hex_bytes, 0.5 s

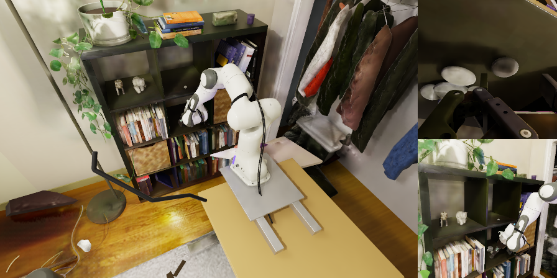R -201 1155 1367, -38 86 33, -67 0 -74, 63. Camera 1211, 0 70 71, 100 0 0

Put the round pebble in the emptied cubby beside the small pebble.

8028029777F67E47F2483
